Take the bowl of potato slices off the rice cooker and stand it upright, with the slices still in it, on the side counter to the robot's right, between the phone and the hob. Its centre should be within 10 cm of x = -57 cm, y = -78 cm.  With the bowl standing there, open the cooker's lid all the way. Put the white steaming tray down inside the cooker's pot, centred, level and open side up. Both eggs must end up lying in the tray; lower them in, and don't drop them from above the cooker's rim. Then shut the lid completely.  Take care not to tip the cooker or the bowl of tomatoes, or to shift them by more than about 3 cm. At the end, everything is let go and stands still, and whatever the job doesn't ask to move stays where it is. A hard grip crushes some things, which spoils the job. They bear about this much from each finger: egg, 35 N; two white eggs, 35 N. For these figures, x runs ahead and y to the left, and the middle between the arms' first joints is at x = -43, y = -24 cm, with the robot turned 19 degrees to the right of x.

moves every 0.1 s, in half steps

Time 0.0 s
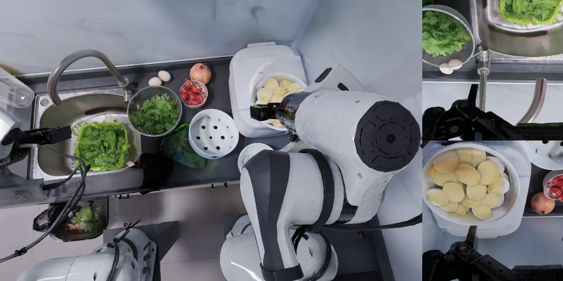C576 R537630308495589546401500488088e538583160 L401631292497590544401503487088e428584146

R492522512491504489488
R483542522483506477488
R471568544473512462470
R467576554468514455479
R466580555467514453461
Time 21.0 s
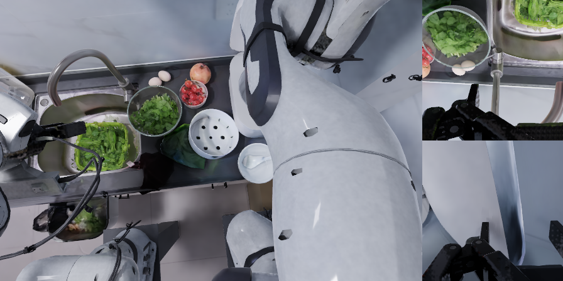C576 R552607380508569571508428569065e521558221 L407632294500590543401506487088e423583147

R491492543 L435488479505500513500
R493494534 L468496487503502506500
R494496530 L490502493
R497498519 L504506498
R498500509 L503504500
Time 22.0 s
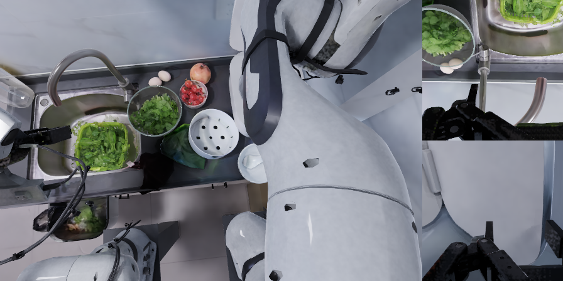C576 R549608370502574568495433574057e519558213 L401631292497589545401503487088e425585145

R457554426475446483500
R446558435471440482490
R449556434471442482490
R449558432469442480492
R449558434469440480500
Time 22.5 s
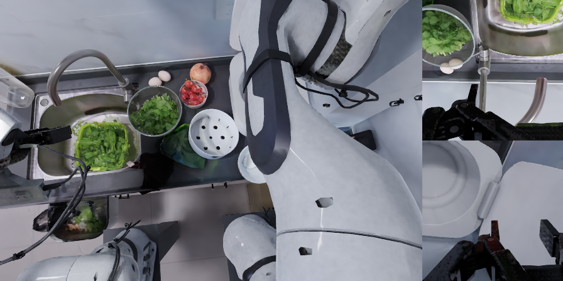C576 R536623352487590542444458572047e521559207 L401631292497589545401503488088e425585145

R452558434471440482489
R452556437471440482490
R452556437469442480490
R452556437469442480500
R455552443472444480494
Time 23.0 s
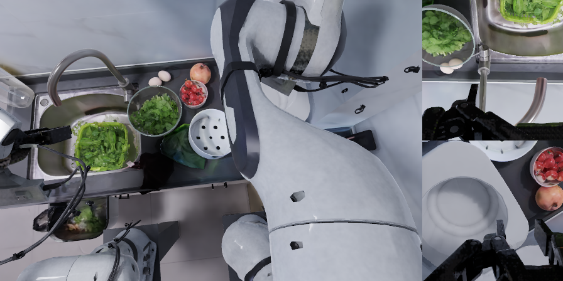C576 R523637335490599510408487537036e523558209 L401631292497589545401503488088e425585145

R459550447475448483494
R465538458480462487500
R474528469484472491500
R491512483491484495500
R497504494
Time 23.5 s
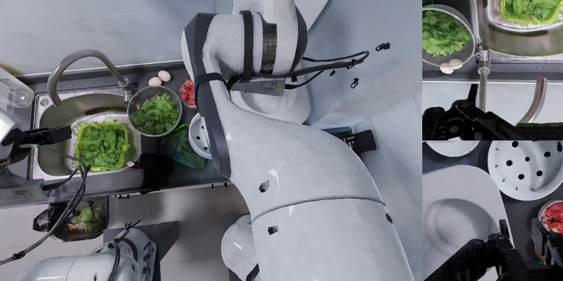C576 R517645327499600495401500512030e524558212 L401631292497589545401503488088e425585145

hold
hold
hold
R481518488499492504500
R462534476499486507500
R436558463501478511500
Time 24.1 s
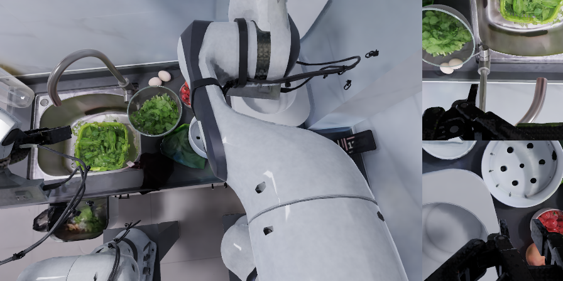C576 R512649324496600493400497504030e524558211 L401631292497589545401503488088e425585145

R427566455502472513500
R415574447502468515500
R411578446504468517500
R413584447504470517500
R418586450502470515500
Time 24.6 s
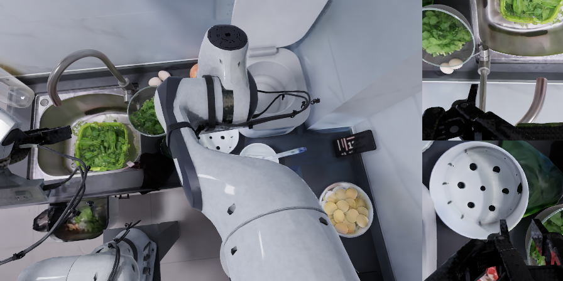C576 R490669311486599492405484475030e525558208 L401631292497589545401503487088e425585145

R436588463501478511500
R451588477500488508500
R471576487502494504500
R481562491
R490528496
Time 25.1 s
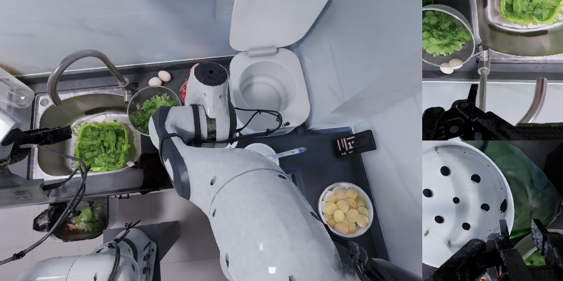C576 R481687306482598491408480466030e525557218 L401631292497589545401503487088e425585145

R496508499
hold
hold
hold
hold
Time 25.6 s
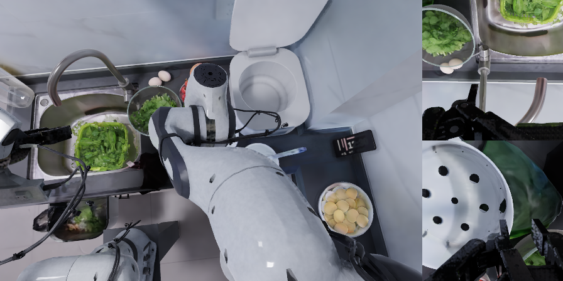C576 R481688306482598491408480466030e525557219 L401631292497589545401503487088e425585145

hold
R497522497
R493544496
R490556496
R489548498
R490536499
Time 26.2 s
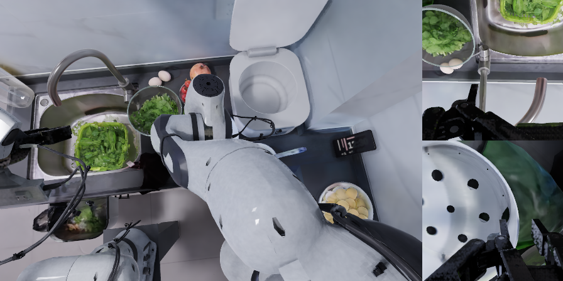C576 R479697304482598491408480466030e524557226 L401631292497589545401503487088e425585145

R490536499
R494524500
R497510500
R499498501500498500470
R499498499499498499470
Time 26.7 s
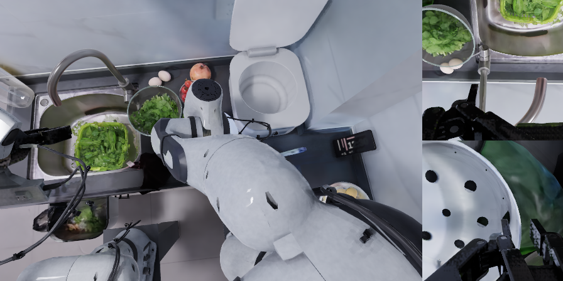C576 R478701304482598491408479466022e524558231 L401631292497589545401503487088e425585145

R500500500499500499474
R500500503500500500484
R499500501500500500495
R499500501
R494482497
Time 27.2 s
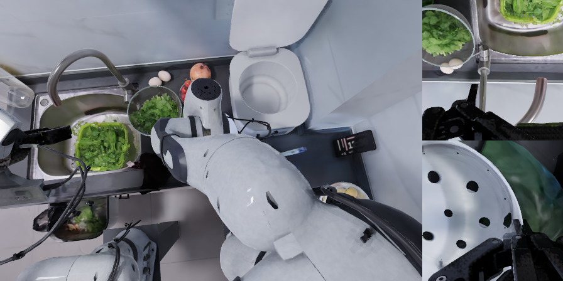C576 R478701304482598491408480466003e524558230 L401631292497589545401503487088e425585145

R490464496
R483442492
R480436490
R480422490
R481410491
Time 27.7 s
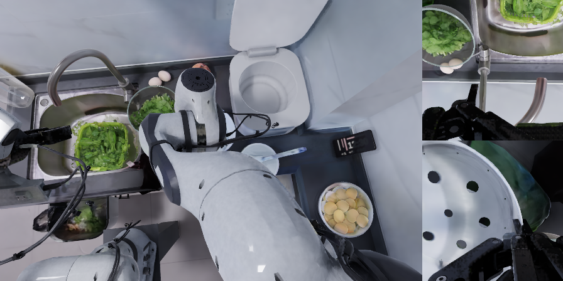C576 R474685303482598491408480466003e524557217 L401631292497589545401503487088e425585145

R487402494
R493408493
R500430497
R500444497
R501472499
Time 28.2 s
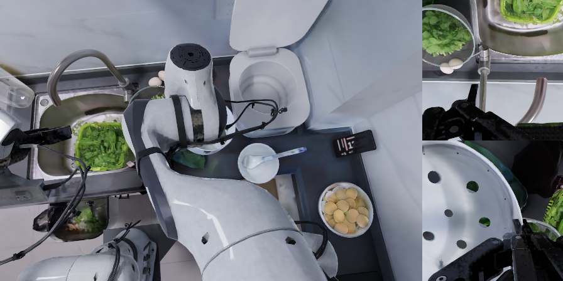C576 R472667302482598491408479466003e525558204 L401631292497589545401503487088e425585145

R501490499
hold
hold
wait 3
R503468503
R504438504
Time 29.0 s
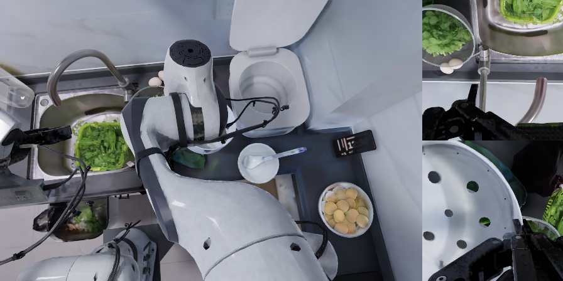C576 R473663303482598491408480466003e526559204 L401631292497589545401503487088e425585145

R540426531500504500497
R572442555499510499497
R606478583497512500497
R605494590499512501497
R606502591500512500497
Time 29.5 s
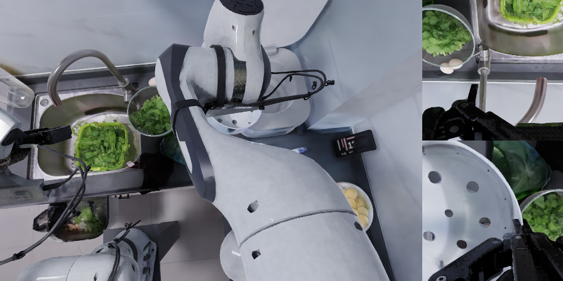C576 R494654320481598493405480476003e527558210 L401631292497589545401503487088e425585145

R606500591501512499497
R606496591499512499497
R606496591500512500497
R597502583500510500497
R587506577500510500497
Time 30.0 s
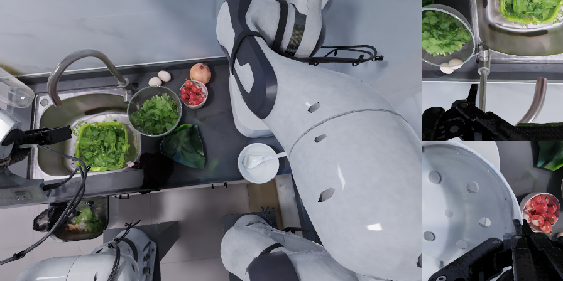C576 R522654343481598496403480487003e532557229 L401631292497589545401503487088e425585145

R550538549500506497497
R524568524
R500578503501500496497
R497566500
R499554501500500497497
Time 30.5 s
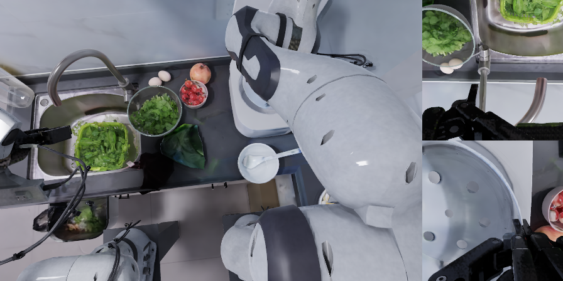C576 R527670347483598496402483489003e534559239 L401631292497589545401503487088e425585145

R497556500
R499560501500500497497
R499564501
R499566501
R499566501
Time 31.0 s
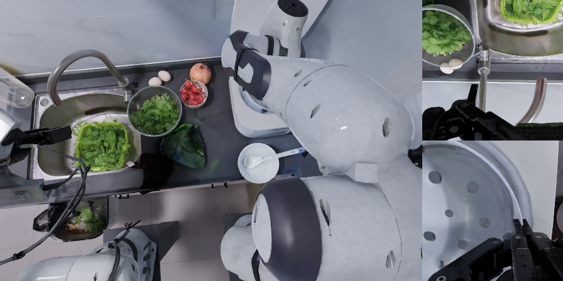C576 R527686347485599495402484489003e536561246 L401631292497589545401503487088e425585145

R500550500503500497497
R497536500
R496526499
R497528500500500497497
R500518503
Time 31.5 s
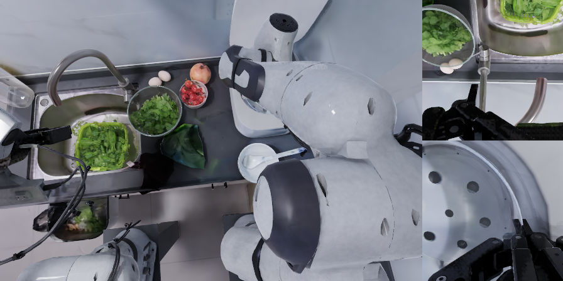C576 R527695347487599496402487489003e537563251 L401631292497589545401503487088e425585145

R499506501
R500496500500500500514
R500496500500500500508
R500498497499500501506
R491498498
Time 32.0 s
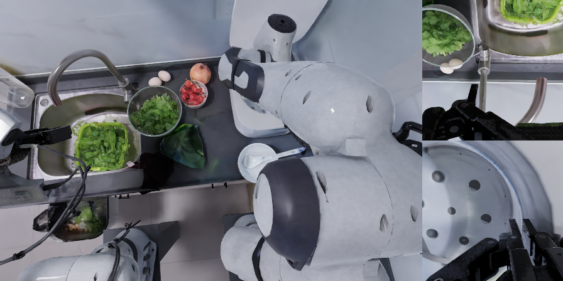C576 R527695347488599496401487489010e537563252 L401631292497589545401503487088e425585145

R496498499
R496498499
R496500499
R496500499
R496500499
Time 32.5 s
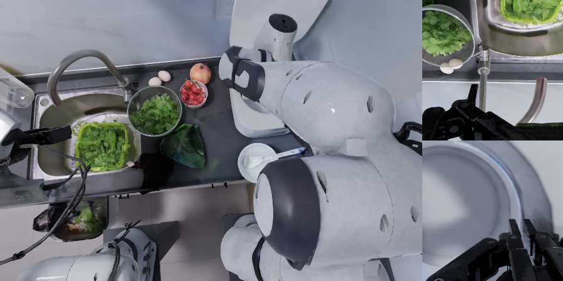C576 R527695347487599496401487489011e537563252 L401631292497589545401503487088e425585145

R496500499
R496500499
R496500499
R496500499
R497484500
R500468500
R501458501
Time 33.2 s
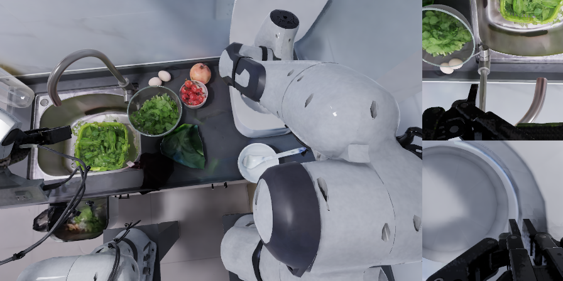C576 R527691347487599496402487489011e536562250 L401631292497589545401503487088e425585145

R504462501
R504484501
R507496501
R508504500
R510504501
R509504502
R509504502
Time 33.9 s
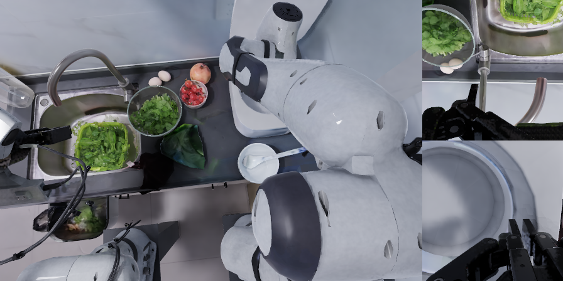C576 R527688347486599496402486489011e536561247 L401631292497589545401503487088e425585145

R507502501
R504502501
R503500500
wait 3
R504472501
R507444501
R476420503501504499500
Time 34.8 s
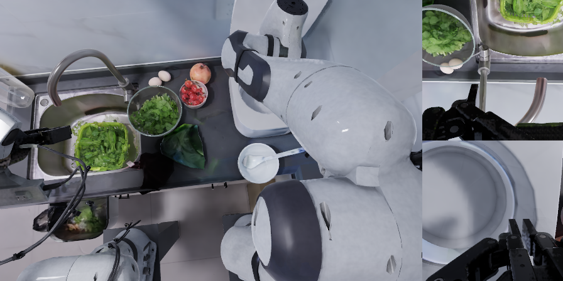C576 R528681348487599497401487490011e535560245 L401631292497589545401503487088e425585145

R442420504500508497500
R393456508501514496500
R376482509500518494500
R367502509501518493500
R369498513501516493500
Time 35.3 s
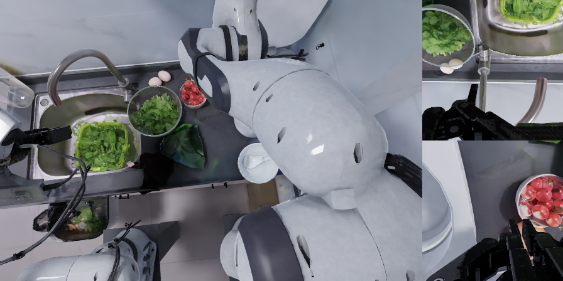C576 R499672350491600500400491503011e530560243 L401631292497589545401503487088e425585145

R372498519503518494500
R372504522501518496500
R374522531500518494514
R377532540501518493514
R386546551501516493525
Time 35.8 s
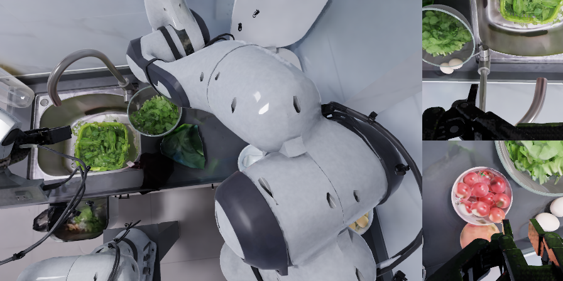C576 R466677356496600502402496519025e523567258 L401631292497589545401503487088e425585145

R394552555501516493516
R401562561500516494532
R402566563500516494522
R419574551501512496522
R434576537501508496512
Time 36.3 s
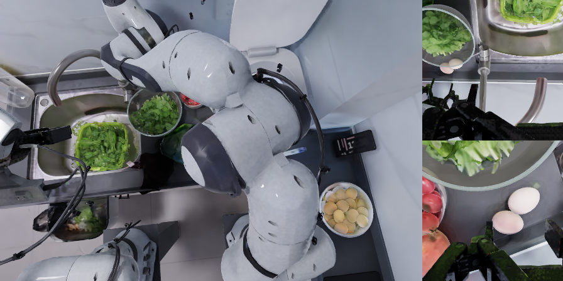C576 R442695369501600503405500531060e511586278 L401631292497589545401503487088e425585145

R460568520500504497509
R472556513
R489524506
R497504503
R501494501
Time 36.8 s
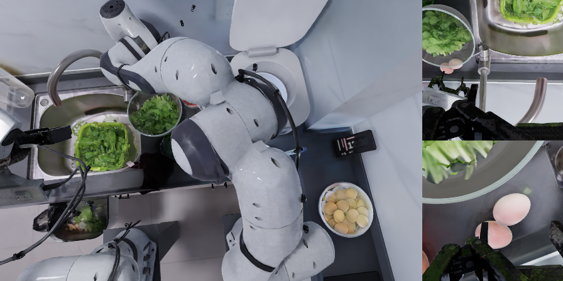C576 R437704371502600503405501532066e506594282 L401631292497589545401503487088e425585145

hold
hold
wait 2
R500524503499504501500
R502550504496506502500
R500568506
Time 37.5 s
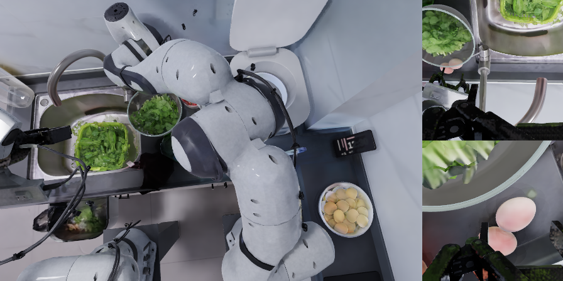C576 R438711371502600501406501534066e505597284 L401631292497589545401503487088e425585145

R497564506
R494544503
R497536503
R499534504
R500536506
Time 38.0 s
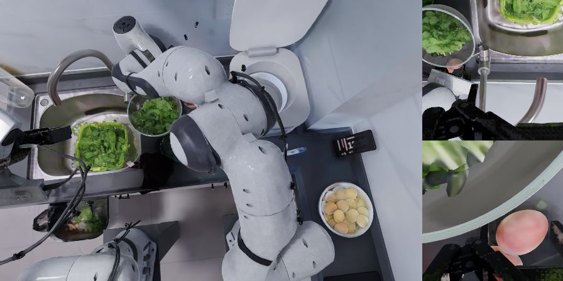C576 R438723371501600501406501535066e504603287 L401631292497589545401503487088e425585145

R499522504
R497506503
R499494501500502500483
R500496500500502500483
R500500500500500500487
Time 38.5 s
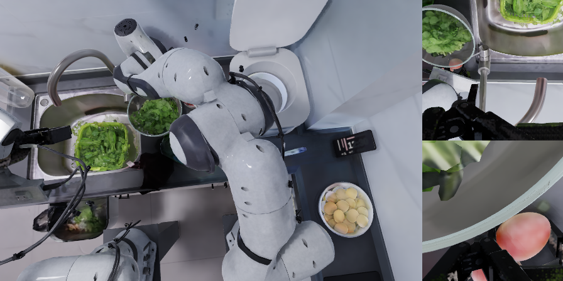C576 R438724372501600501406501535053e503604287 L401631292497589545401503487088e425585145

hold
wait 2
R500484500
R500468500
R500450497
R500446494
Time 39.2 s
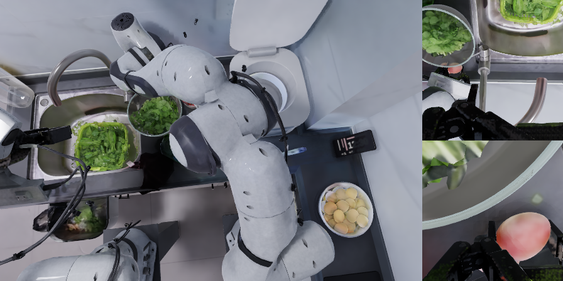C576 R438717372501600502406501535052e504601286 L401631292497589545401503487088e425585145

R500436494
R501426496
R501430496
R500446494
R500478494
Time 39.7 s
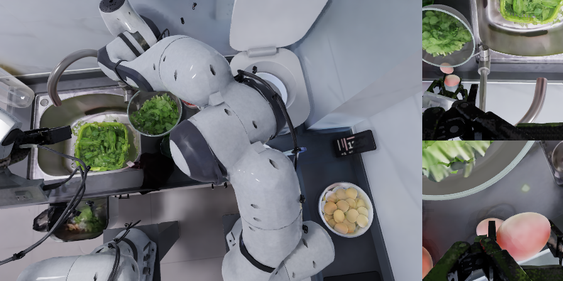C576 R437702372502600502406501535052e505594282 L401631292497589545401503487088e425585145

R500494497
hold
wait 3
R514472497
R528444493
R551416462
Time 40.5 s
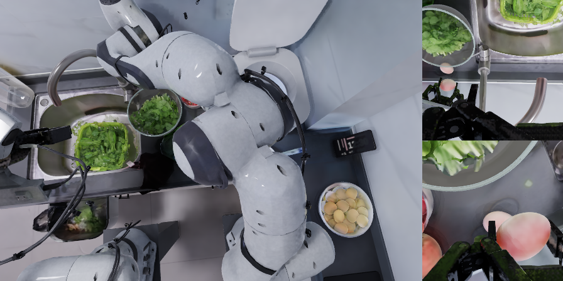C576 R441694371501600502406501535052e508588278 L401631292497589545401503487088e425585145

R562412435500498500490
R574418410503496500490
R578420406503496500490
R594430412501496501490
R603436423501496501490
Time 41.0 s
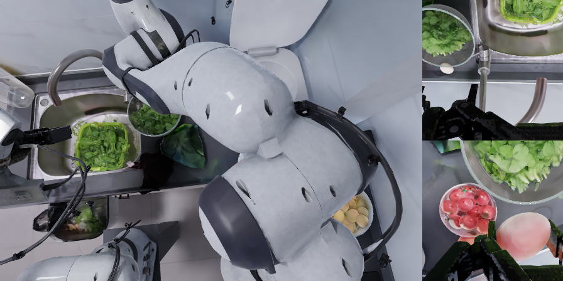C576 R461673350502600503405501532052e520566255 L401631292497589545401503487088e425585145

R624456450501496501490
R633472467503496500490
R640492492503496500490
R642502505
R639506513501496501490
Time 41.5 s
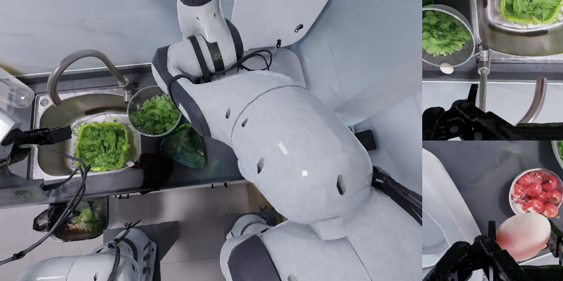C576 R497668346502600504404501529052e528558237 L401631292497589545401503487088e425585145

R641504515
R641504512501496501490
R639504510503496500490
R637510513503496500490
R638514515
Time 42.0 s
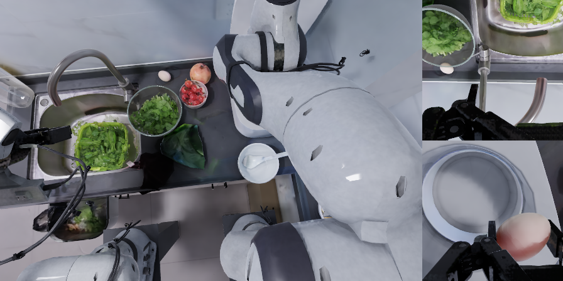C576 R534670349502600506403500526052e534559237 L401631292497589545401503487088e425585145

R600560524501498501490
R564606537
R523640540
R517636540
R511610526
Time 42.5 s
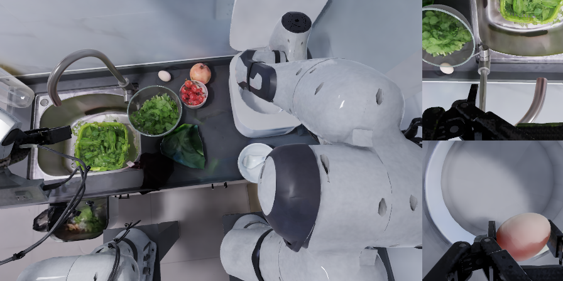C576 R547698357501600506403499525052e539565256 L401631292497589545401503487088e425585145

R505600515
R503576506
R503560503
R503540503
R502532504
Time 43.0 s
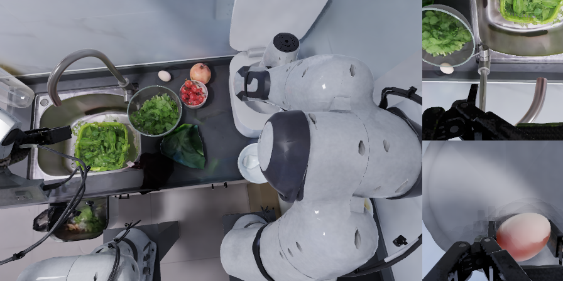C576 R547716358501600506403499525052e540572268 L401631292497589545401503487088e425585145

R502516504
R501504501
R501500499500498497514
R501500499500498497511
R501498499499500499511
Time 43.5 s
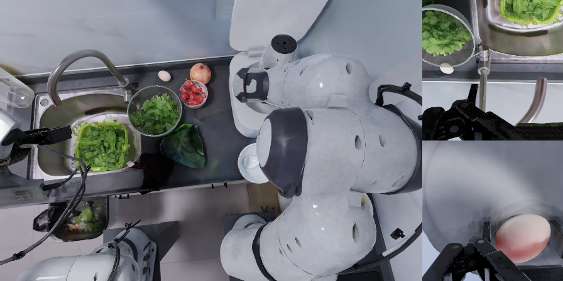C576 R547717358501600507403500524063e540573269 L401631292497589545401503487088e425585145

hold
hold
hold
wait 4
R500474500
R500446497
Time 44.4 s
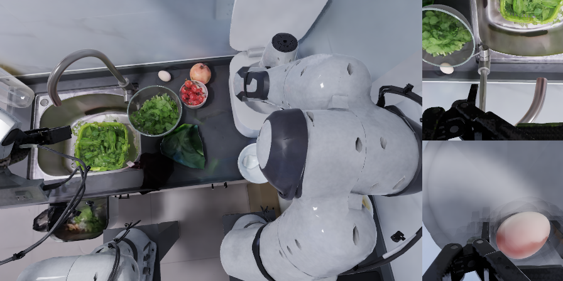C576 R547714358502600506403500525064e540572267 L401631292497589545401503487088e425585145

R498420493
R495420490
R495406490
R495388490
R485370489
